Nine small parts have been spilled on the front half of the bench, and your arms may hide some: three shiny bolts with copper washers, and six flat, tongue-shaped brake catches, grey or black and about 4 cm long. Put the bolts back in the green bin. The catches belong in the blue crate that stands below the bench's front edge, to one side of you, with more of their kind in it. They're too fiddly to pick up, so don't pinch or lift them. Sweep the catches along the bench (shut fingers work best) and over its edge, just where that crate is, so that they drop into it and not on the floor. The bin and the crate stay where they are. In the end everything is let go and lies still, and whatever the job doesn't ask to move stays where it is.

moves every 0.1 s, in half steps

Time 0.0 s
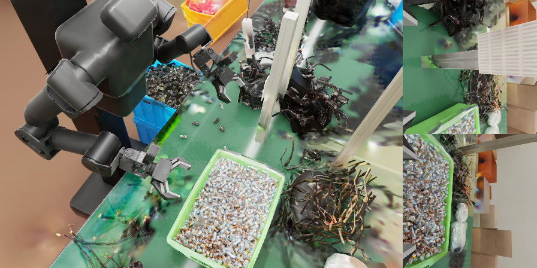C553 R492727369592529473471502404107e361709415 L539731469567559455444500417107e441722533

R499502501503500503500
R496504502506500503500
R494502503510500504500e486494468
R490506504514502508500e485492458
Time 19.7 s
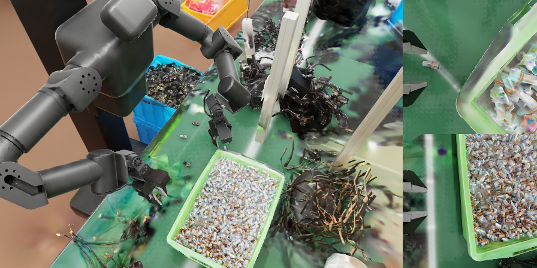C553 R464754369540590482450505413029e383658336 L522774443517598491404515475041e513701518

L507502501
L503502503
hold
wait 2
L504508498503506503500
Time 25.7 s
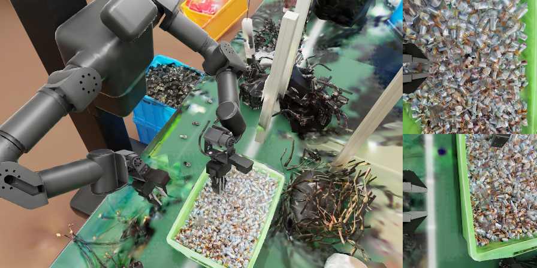C553 R464754369540590482450505413029e383658336 L515759379502591459436470429015e514694483

L497502492499498501490
L498500496497498500515
L500498497497500500515e506492500
L499498499500500500513e507490498
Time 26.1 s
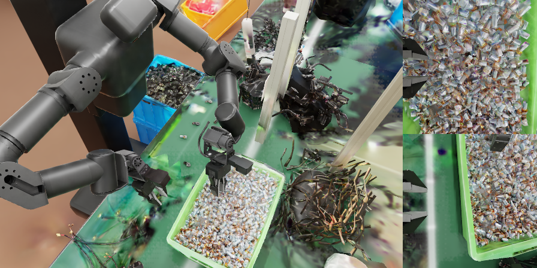C553 R464754369540590482450505413029e383658336 L514760378502591458437469429026e514694483

L501496499
L500496497
L500496497
hold
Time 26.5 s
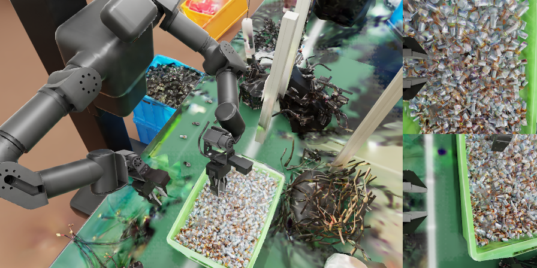C553 R464754369540590482450505413029e383658336 L514759378502591459437469429028e514693482

hold
hold
hold
hold
L492486517501498501505
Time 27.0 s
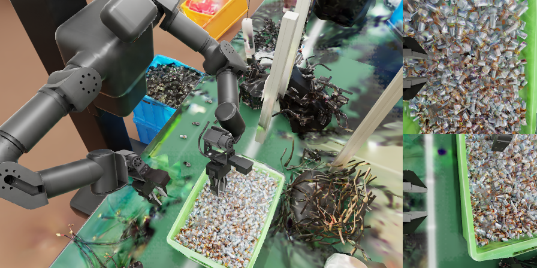C553 R464754369540590482450505413029e383658336 L514758379503591459437470428029e514693483

L485472533504494504505
L476458554509490505511
L468450569510488507508
L465466569507490507506
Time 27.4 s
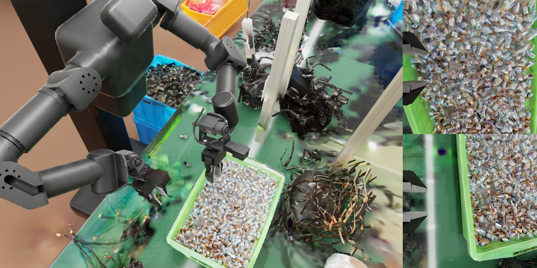C553 R464754369540590482450505413029e383658336 L510751390502594465444472422039e516695492

L466484564507492504500
L466496564507492504500
L468496563507492504500
L469498567509490505500e507496551
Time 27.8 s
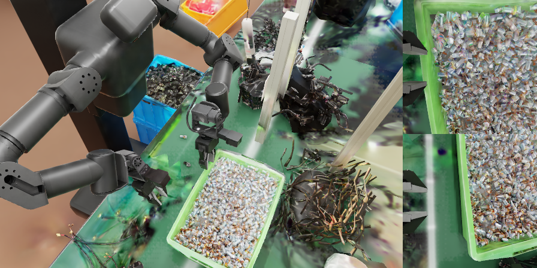C553 R464754369540590482450505413029e383658336 L503749403501596471451475417040e515698503

L469496564507490504500e511490549
L472504564508492500500
L468510563509492503500
L468522563509492505500
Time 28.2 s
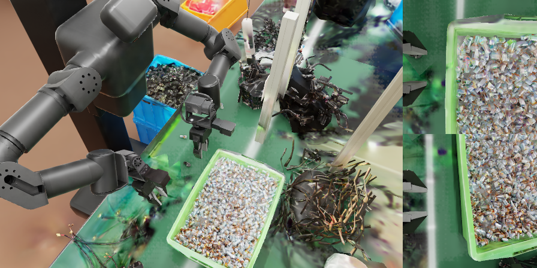C553 R464754369540590482450505413029e383658336 L498750416501597477457479412040e516698512

L472530562509492503500e502492541
L472534562509492503500e504488537
L473532560510492501500
L472532559509490503500
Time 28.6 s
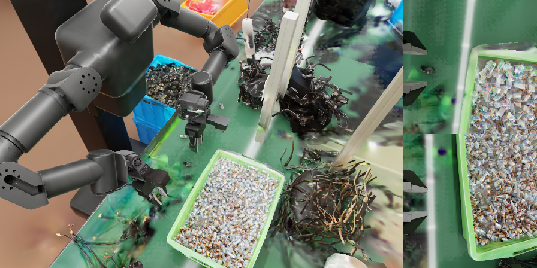C553 R464754369540590482450505413029e383658336 L494756426502598482463484409040e515698519

L468532560509492503500
L470532563509492503500e497494533
L470532560510490504500e499490530
L475532561510492501500
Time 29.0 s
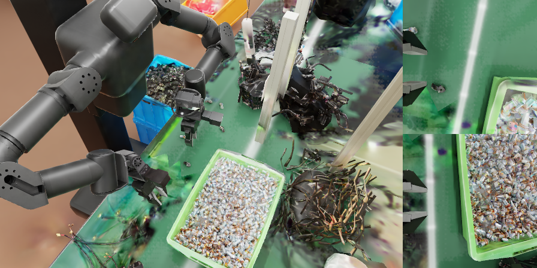C553 R464754369540590482450505413029e383658336 L488763439501599488471489405040e513698526

L473532560510492501500
L469534562509490503500
L472530556509490503500
L477520539506494503500e503492511
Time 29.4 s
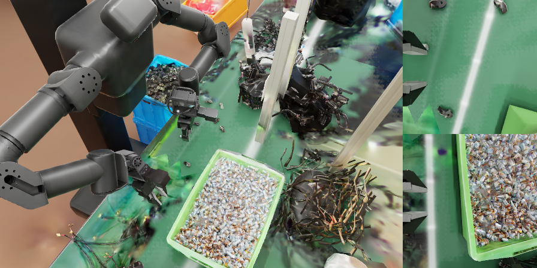C553 R464754369540590482450505413029e383658336 L483769450500600494478494403040e510699533

L482514530504496501500e509488505
L489512529506498500500
L488514527504498501500
L489512523503496500500
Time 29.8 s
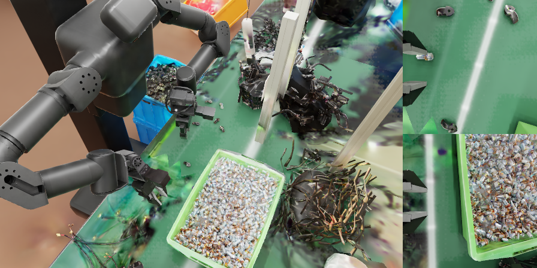C553 R464754369540590482450505413029e383658336 L481772455500600497480497402040e510698534

L489510520
L490504513e510490496
L493504510501498501500e514488491
L497502509
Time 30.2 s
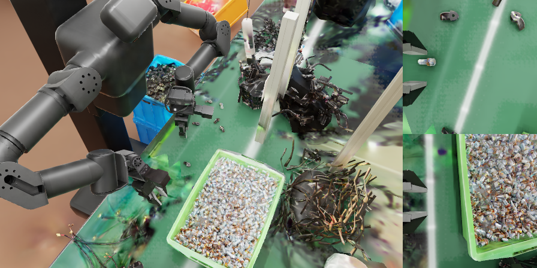C553 R464754369540590482450505413029e383658336 L480773457500600498482498402040e511697534

L493504510
L495504511503498500500
L493506513e508494494
L495504509e511492491
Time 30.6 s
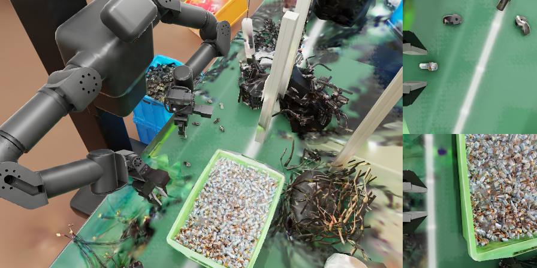C553 R464754369540590482450505413029e383658336 L479774460500600499483499401040e511696534

hold
hold
hold
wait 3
L499510501
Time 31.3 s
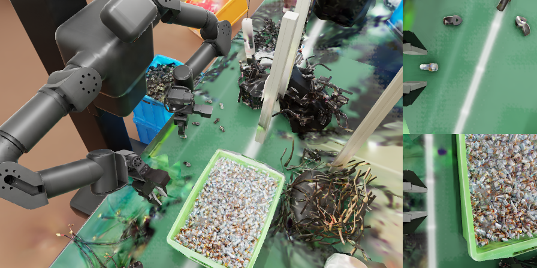C553 R464754369540590482450505413029e383658336 L479774460500600499483499401040e512696534

L499522501
L499530504
L499528504
L499522504e505500486
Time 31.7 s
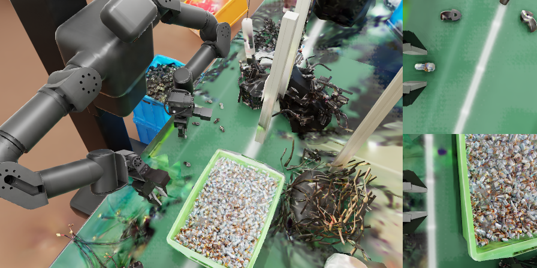C553 R464754369540590482450505413029e383658336 L478779460500600499483499401040e512697533

L500518503e508498486
L504516501
L503512503
L501510501
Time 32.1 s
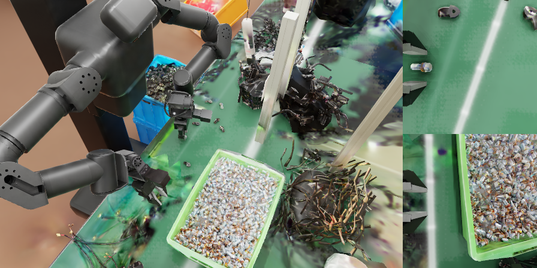C553 R464754369540590482450505413029e383658336 L478782460500600499483499401040e513697531

L500514503
L500516503
L499512504e507498487
L499506501503500500460e508496488
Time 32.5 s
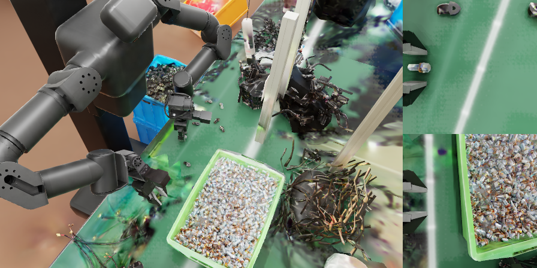C553 R464754369540590482450505413029e383658336 L478784460500600499483499401034e513697530

L504500501501500499460
L504500501501500499472
L503500503500500500486
L503500500500500500486
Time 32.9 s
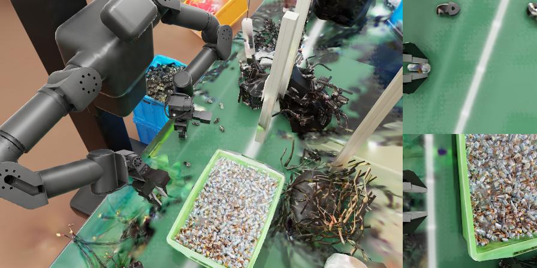C553 R464754369540590482450505413029e383658336 L478784460500600499483499402015e513696530

L501500501500500500486
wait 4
L504484490
L508468483
L515450464494500500490
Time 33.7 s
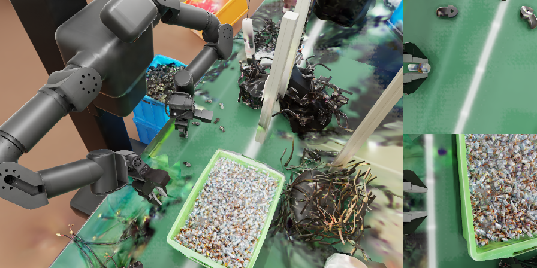C553 R464754369540590482450505413029e383658336 L479780458500600500483500401015e514695529

L520442453492500500490
L526446444490500499490
L525456441490500499490
L525460441490500499490
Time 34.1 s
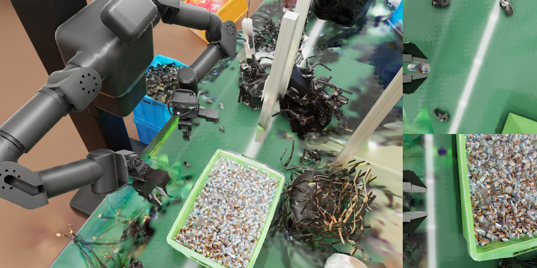C553 R464754369540590482450505413029e383658336 L484770448500600493483494402015e518692525

L528462441490500499490e523476467
L530462443490500499490e525474465
L533460443491500497490
L530462443491500497490
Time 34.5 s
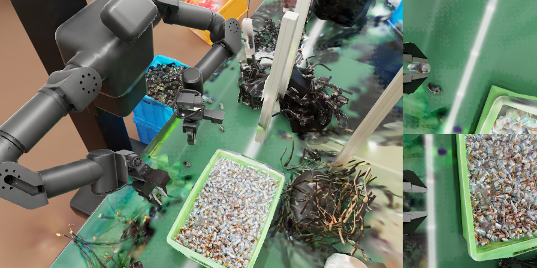C553 R464754369540590482450505413029e383658336 L490762437501599487483488402015e521688519

L530462443490500499490
L528462444492500500490
L530462443490500499490
L528462441490500499490
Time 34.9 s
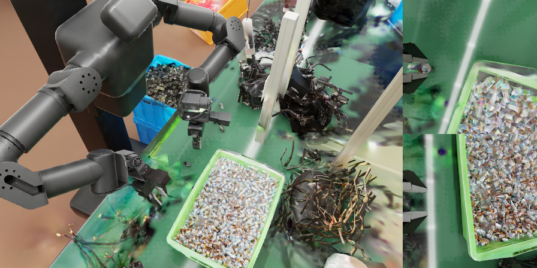C553 R464754369540590482450505413029e383658336 L495755426501598481483482403015e523685514

L530462443490500499490e515474467
L531470438490500499490e513476466
L534480438491500497490
L531492438491500497490
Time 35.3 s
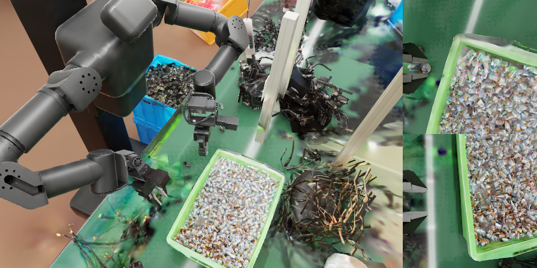C553 R464754369540590482450505413029e383658336 L501750414502597475483476405015e525682507

L532496437490500499490
L531500436492500500490
L534500436492498500490
L532500434492500500490
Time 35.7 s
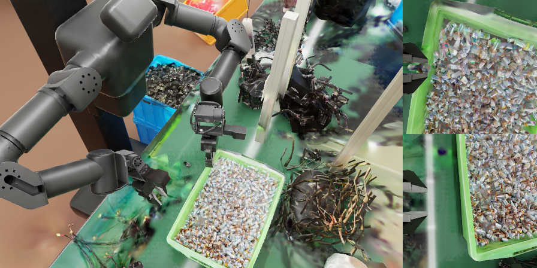C553 R464754369540590482450505413029e383658336 L507750401502595469482470406015e525682500

L534500436492500500490
L534500436492498500490
L532502437493498499490e486512459
L530512440493500499490e483518459
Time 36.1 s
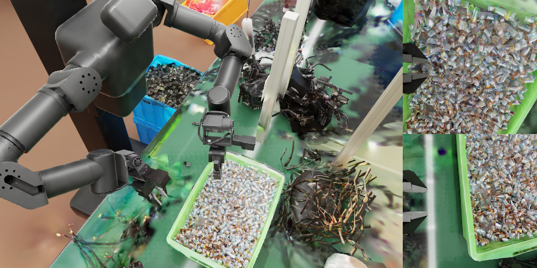C553 R464754369540590482450505413029e383658336 L514750388502593463482464408015e523682492

L523522447493500502490
L515518470
L511516477497498500490
L509520476
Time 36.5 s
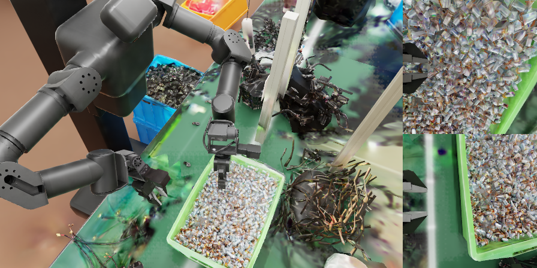C553 R464754369540590482450505413029e383658336 L518754381502592460483461409015e521684487

L508520477
L508518483499500499490
L504514487
L501514490
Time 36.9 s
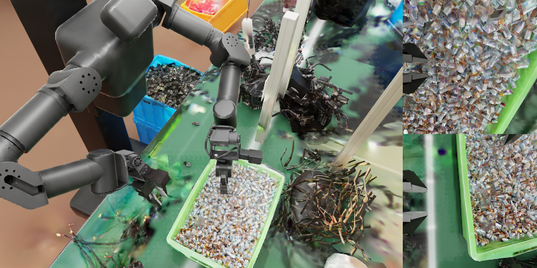C553 R464754369540590482450505413029e383658336 L520756378503591460483461410015e519685483

L501510490
L501510490499500501490
L501510490
L501510493
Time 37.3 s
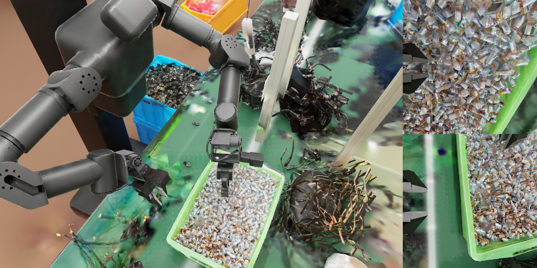C553 R464754369540590482450505413029e383658336 L520758376503591459483460410015e518685481

L500508494e491512497
L497506497499500501515e494512500
L496504499499500501515
L499500499500500500512
